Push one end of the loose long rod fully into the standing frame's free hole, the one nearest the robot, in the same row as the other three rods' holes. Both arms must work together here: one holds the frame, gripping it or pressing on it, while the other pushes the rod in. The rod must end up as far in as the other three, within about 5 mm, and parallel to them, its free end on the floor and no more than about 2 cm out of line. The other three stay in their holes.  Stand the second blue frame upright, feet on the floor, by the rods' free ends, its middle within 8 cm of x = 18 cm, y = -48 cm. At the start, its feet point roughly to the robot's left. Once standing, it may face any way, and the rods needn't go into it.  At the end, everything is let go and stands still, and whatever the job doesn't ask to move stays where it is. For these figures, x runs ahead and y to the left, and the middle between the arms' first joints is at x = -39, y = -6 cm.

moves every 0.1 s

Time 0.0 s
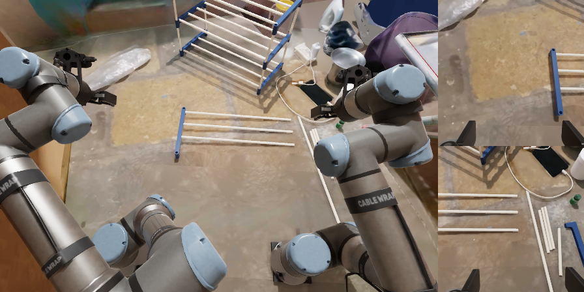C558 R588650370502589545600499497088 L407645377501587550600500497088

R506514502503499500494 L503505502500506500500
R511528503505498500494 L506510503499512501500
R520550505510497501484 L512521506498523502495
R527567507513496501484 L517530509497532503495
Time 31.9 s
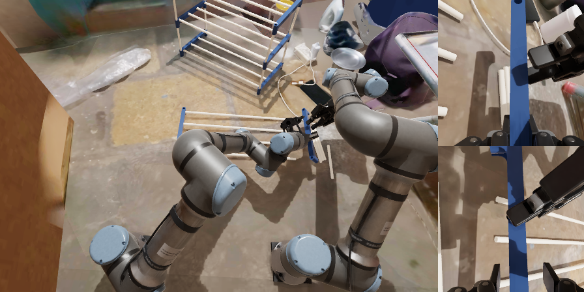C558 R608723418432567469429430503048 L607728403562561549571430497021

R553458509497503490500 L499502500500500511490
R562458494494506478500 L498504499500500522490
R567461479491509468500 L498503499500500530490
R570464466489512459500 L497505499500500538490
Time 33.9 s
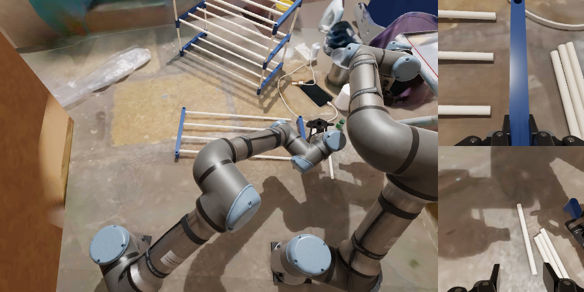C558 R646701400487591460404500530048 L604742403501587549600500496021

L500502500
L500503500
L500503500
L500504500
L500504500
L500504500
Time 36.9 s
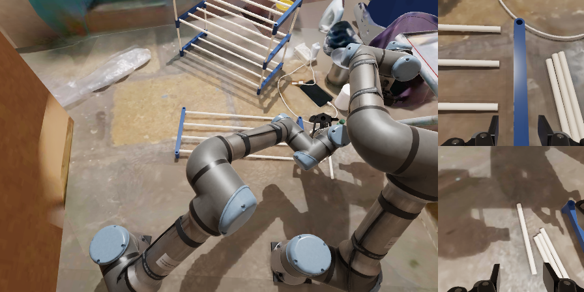C558 R646701400487591460404500530048 L602728399501587549600501496045

L469424474
L470433475
L473443478
L481460485
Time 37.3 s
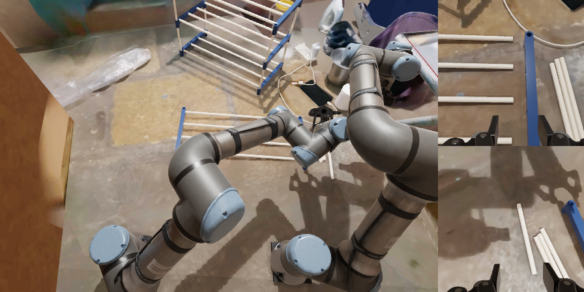C558 R646701400487591460404500530048 L595712394501587549600501496045

L488474490
L493485495
L496492497
L498495499
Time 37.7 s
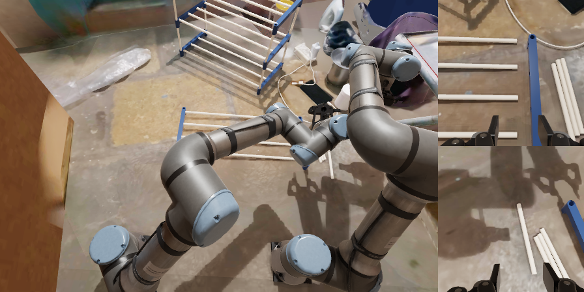C558 R646701400487591460404500530048 L592707392501587549600501496045

L499497499
hold
hold
hold
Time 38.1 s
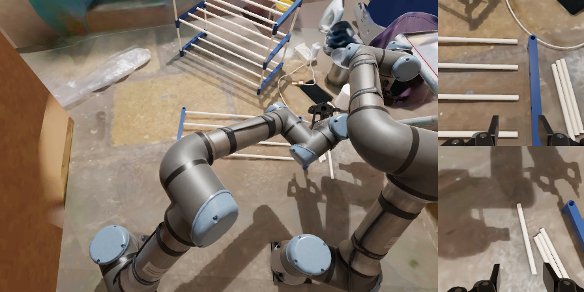C558 R646701400487591460404500530048 L592707392501587550600501496045

hold
hold
hold
hold
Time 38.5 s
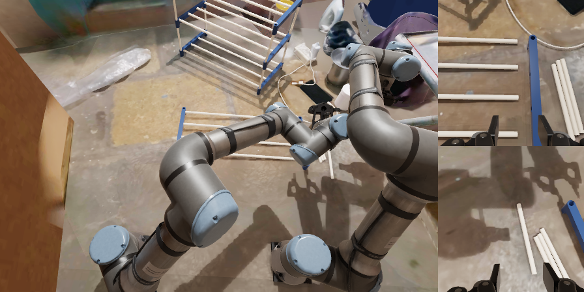C558 R646701400487591460404500530048 L592707392501587550600501496045

hold
hold
hold
hold
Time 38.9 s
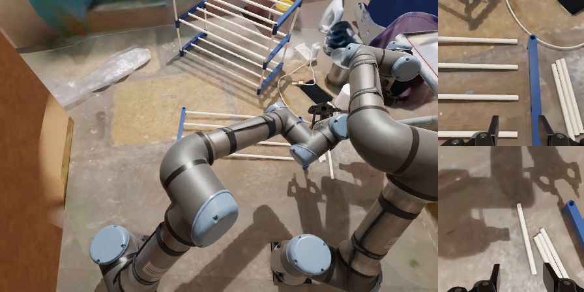C558 R646701400487591460404500530048 L592707392502587549600501496045

hold
hold
hold
hold
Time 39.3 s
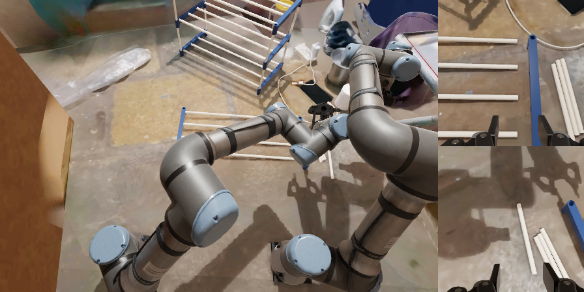C558 R646701400487591460404500530048 L592707392502587549600500496045

done
